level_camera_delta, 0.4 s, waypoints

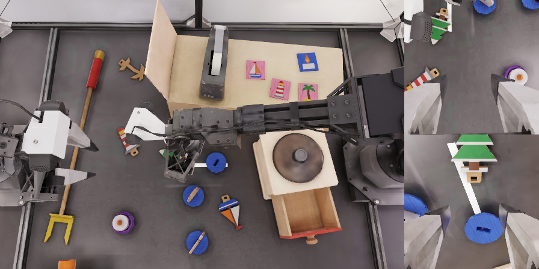R -22 704 176, 0 100 0, 31 0 95, 44. L -193 544 120, 56 83 1, 0 1 -100, 40. Camera 795, 1 95 30, 100 -1 0

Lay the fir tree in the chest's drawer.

R497525500500501499499 L500500500500500500501
